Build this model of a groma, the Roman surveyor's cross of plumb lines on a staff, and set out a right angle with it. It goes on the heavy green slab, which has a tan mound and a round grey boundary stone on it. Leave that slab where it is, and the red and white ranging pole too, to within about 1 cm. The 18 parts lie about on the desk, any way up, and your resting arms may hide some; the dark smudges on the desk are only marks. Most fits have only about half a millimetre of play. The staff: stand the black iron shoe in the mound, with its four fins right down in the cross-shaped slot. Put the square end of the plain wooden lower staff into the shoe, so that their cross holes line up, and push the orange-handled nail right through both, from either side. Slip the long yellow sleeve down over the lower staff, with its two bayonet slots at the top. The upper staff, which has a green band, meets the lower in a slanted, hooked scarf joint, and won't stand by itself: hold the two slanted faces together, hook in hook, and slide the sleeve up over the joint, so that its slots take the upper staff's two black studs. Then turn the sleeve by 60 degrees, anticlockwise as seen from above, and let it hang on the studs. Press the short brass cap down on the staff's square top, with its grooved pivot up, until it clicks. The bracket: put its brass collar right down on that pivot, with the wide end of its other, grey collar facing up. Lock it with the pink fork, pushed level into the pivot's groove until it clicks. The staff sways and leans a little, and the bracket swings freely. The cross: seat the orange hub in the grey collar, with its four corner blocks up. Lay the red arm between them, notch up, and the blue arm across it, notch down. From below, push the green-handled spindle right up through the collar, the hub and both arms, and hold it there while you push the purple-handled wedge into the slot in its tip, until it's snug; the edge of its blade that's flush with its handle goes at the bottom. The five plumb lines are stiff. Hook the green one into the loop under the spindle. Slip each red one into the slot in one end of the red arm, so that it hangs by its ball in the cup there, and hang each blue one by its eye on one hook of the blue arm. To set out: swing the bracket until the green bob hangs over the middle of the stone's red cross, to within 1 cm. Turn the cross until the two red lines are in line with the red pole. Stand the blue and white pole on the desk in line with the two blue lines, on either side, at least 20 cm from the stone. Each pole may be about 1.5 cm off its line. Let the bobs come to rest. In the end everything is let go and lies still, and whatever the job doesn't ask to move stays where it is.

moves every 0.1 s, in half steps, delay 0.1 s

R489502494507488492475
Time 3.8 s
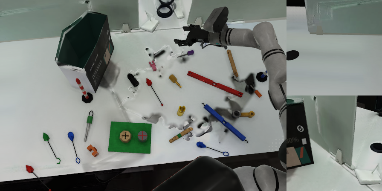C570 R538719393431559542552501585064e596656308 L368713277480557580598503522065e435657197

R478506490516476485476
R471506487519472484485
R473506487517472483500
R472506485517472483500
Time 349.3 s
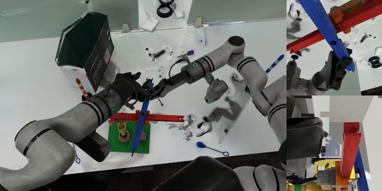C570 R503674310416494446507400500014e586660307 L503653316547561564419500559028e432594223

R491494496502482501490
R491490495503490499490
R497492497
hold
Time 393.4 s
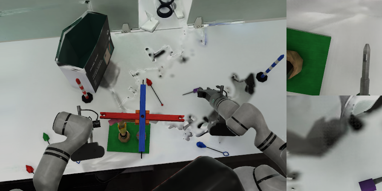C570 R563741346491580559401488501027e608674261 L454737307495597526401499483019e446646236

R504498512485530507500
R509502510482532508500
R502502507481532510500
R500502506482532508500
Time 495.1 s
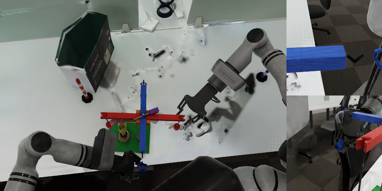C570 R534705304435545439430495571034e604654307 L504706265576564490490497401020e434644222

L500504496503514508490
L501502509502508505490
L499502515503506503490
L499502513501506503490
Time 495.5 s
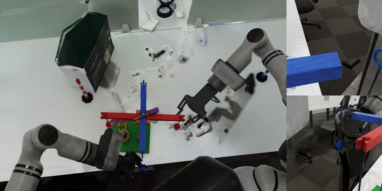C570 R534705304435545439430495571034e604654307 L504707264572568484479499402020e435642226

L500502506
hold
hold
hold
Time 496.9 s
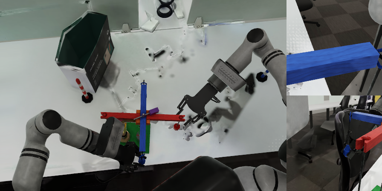C570 R534705304435545439430495571034e604654307 L503708271570569483477499403020e441641234

L501510503
L502510501
L500506500
hold
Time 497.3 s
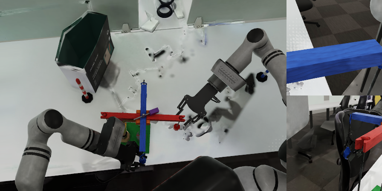C570 R534705304435545439430495571034e604654307 L504710272571569483476500403020e442642235

hold
hold
L500500500502498501515
L500500500502498501515
L497500501500500500512
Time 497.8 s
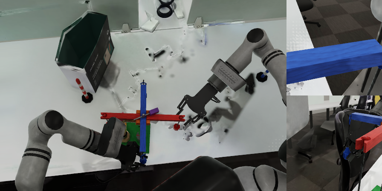C570 R534705304435545439430495571034e604654307 L504710272571569483477500403026e442642234

hold
hold
hold
hold
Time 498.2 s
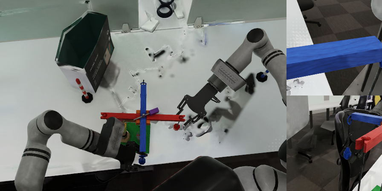C570 R534705304435545439430495571034e604653307 L504710272571569483477500403033e442642234

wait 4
R506472502507492498500 L490490503
R509442504514484497500 L481480504
R511432506516482497500 L476478508
R511432504517482496500 L473478509
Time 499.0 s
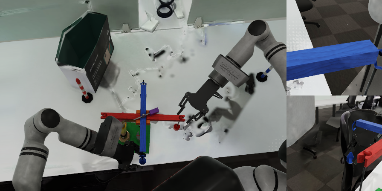C570 R535697304440549437425493566034e605649309 L502708272571569483476500403033e441640235

R507430503517480496500 L474476507
R506432502516480497500 L476476508
R501434496516480497500 L485486507
R500432489517480496500 L494496504
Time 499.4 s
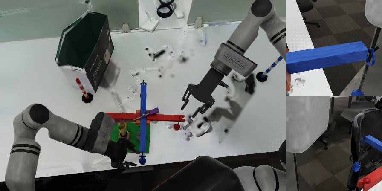C570 R536683304450558435417489554034e605640314 L497703273571569483477500403033e441638236

R498436489515482495500
R490442481515480495500
R481444471515476493500
R482454474513480494500
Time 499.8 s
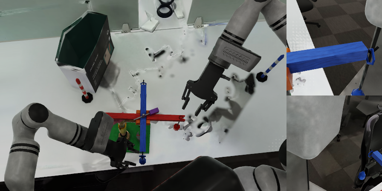C570 R535670300462566436410488541034e601631318 L497703273571569483477500403033e441637236

R476466467514480490500e460450521
R465472457516478487500e442444523
R467476468511482493500
R463494469511482493500
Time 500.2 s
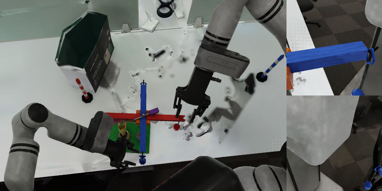C570 R529663293476575438404491527034e591622323 L497703273571569483477500403033e441637236

R450506462512480490500
R450504462512480492500
R449518472510484495500
R445530477511486500500
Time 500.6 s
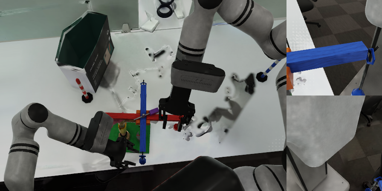C570 R520664287489581442401496514034e577618324 L497703273571569483477500403033e441637236

R446532478511486500500e439494492
R467520485506490500500
R473516492504494501500
R474522496504496501500
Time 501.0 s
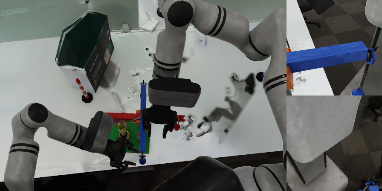C570 R512669284493584447400495506034e566618323 L497703273571569483477500403033e441637236

R472520494504496501500
R479516494504496501500
R482514495
R486512497502496501500
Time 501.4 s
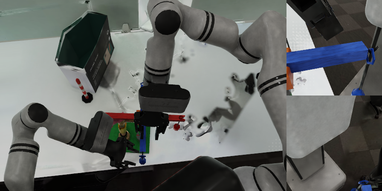C570 R507673283494586449400494503034e562619322 L497703273571569483477500403033e441637236

R488512498
R487510495502498501500
R488510498
R488510498502498501500
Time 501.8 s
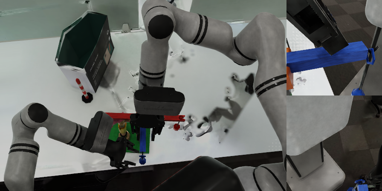C570 R505675283494586450400494501034e559619322 L497703273571569483477500403033e440637236

R494508498
R497502497
hold
hold
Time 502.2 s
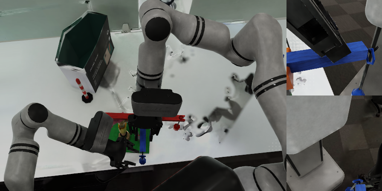C570 R504676283494587450400493500034e558620321 L497703273571569483477500403033e440637236

R498514493
R498522489
R501522487
R500518489
R499516491
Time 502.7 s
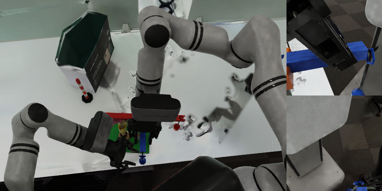C570 R503679281494587450400493500034e558621321 L497703273571569483477500403033e440637236

R500512496
R500510496
R500512494
R501514492
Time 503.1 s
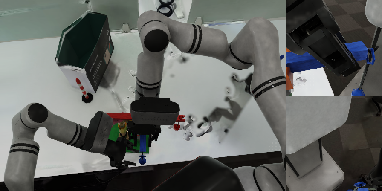C570 R503681280494587450400493500034e558623321 L497703273571569483477500403033e440637236

R500510494
R499506497500498500495
R501502498500500500495
R500502500500500500494
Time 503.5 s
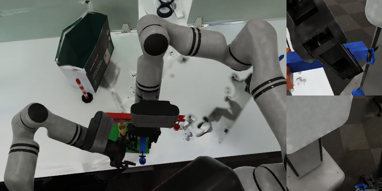C570 R503683279494587450400493500032e558624321 L497703273571569483477500403033e440637236

R500502500500500500494
R500500500500500500494
R500500500500500500494
R500502500500500500494
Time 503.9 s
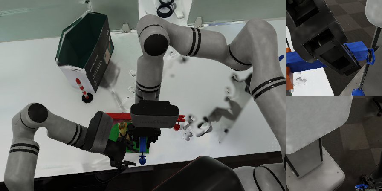C570 R503683279494587450400493500024e558624321 L497703273571569483477500403033e440637236

R500502500500500500494
R500500500500500500494
R500500500500500500494
R500502500500500500494
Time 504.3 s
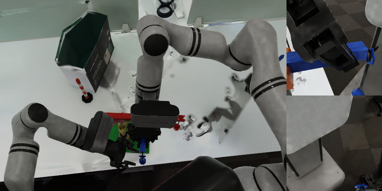C570 R503683279494587450400493500017e558624321 L497703273571569483477500403033e440637236

R500502500500500500494
R500500500500500500495
R500500500500500500495
R500502500500500500507
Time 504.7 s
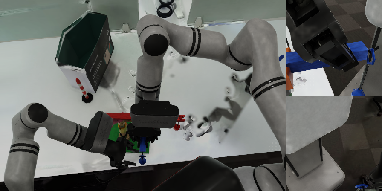C570 R503683279494587450400493500016e558624321 L497703273571569483477500403033e440637236

hold
hold
hold
R496500500500506500500
R494500500500512500500
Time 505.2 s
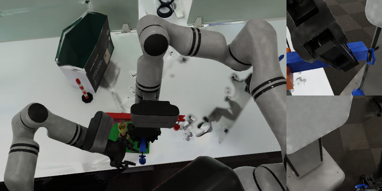C570 R503683279494587450400494501016e558624321 L497703273571569483477500403033e440637236

R491500501500512500500
R490500503500512500500
R490500503500514500500
R490500503499514502500
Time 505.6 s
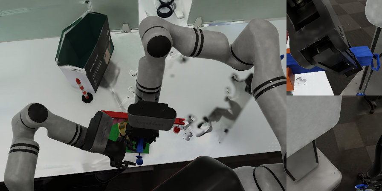C570 R501683278490586451401494510016e560624321 L497703273571569483477500403033e440637236

R490500503501514503500
R490500505502514501500
R492500505500512500500
R492500505500512500500
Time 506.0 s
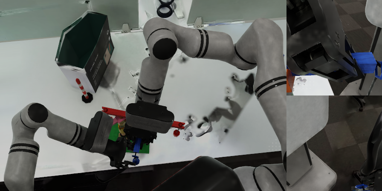C570 R499683278485587452402494518016e562625322 L497703273571569483477500403033e440637236

R490500505500514500500
R490500505502514501500
R492500505502514501500
R492500505500512500500
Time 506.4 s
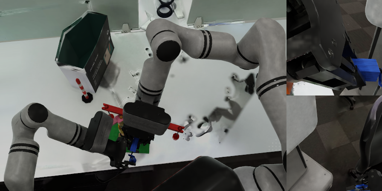C570 R497683279481586453404494528016e563625322 L497703273571569483477500403033e440637236

R492500505500512500500
R492500505502514501500
R491500507502514501500
R491500507500512500500
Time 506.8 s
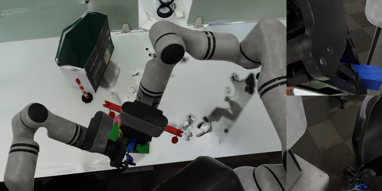C570 R495683279476587456408494538016e565625323 L497703273571569483477500403033e440637236

R491500507500512500500
R493502506502514501500
R493502508502514501500
R493500508502512501500
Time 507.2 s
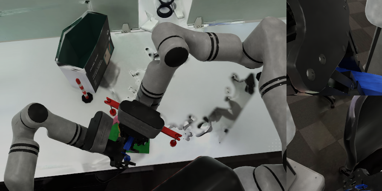C570 R493683280472586458412494546016e566625323 L497703273571569483477500403033e440637236

R493500508502514501500
R495502509500514500500e508510501
R493502508500512500500e506510500
R493502506500512500500
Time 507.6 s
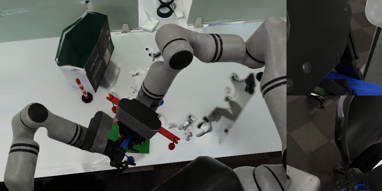C570 R492682281468586461417494555016e568625323 L497703273571569483477500403033e440637236

R497502503502508501500
R500502504
R500502504
R500502504
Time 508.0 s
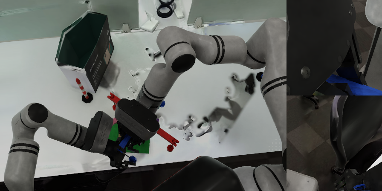C570 R491683281466586463419493558016e568626323 L497703273571569483477500403033e440637236

hold
hold
hold
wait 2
R501500503500500500515
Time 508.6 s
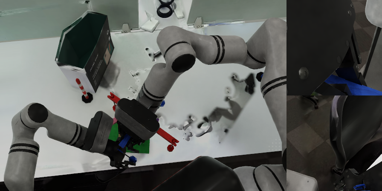C570 R491683281466586463419493559016e568626323 L497703273571569483477500403033e440637236

R502500501500500500515
R501498498498500499510
hold
R500498496
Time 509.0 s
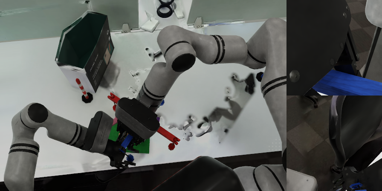C570 R491683282466587464419493559030e568626323 L497703273571569483477500403033e440637236

R500498494
R500498496
R500498496
R500498494
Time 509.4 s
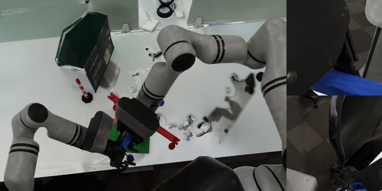C570 R491683282466587464419493559030e568625323 L497703273571569483477500403033e440637236

R500496494
R500496494
R500498494
R500498494
R500496494
R500496494
R506480502
R514462509
R514454514
R516454515
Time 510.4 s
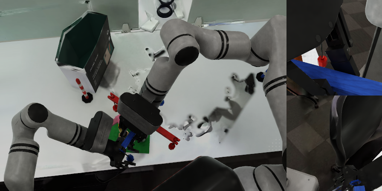C570 R493679284466587463419494559030e570623324 L497703273571569483477500403033e440637236

R508472507
R500488500
R500494496
R500496496
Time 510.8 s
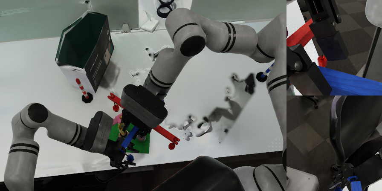C570 R495675286466587463419493559030e571621324 L497703273571569483477500403033e440637236

R500496496
R498496495
R498496495
R500496496
R500494496
R498494495
R498496495
R500496496
R500496496
R498496495 L486486503
R498496495 L474474505
R500496494 L474472507
R500496494 L485484505
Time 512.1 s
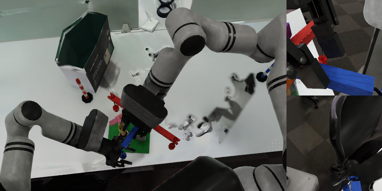C570 R495675286466587463419493559030e571621324 L494701274571569483477500403033e440636236

R499498491497496501500 L490488505
R499500491495494502500 L488486504
R500500489495496502500 L488486504
R502500490496496500500 L490488503
